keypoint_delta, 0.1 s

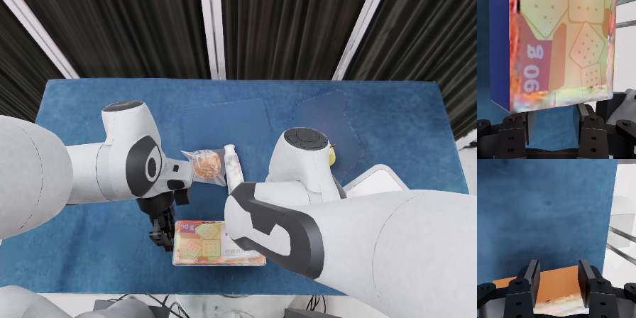R 71 770 102, -10 92 -37, 3 -37 -93, 32. L -154 766 113, 13 82 -56, 2 -57 -82, 32. Camera 853, 0 93 37, 100 0 0

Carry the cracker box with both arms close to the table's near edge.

R487525494490500508489498499 L509524485507504506509498499
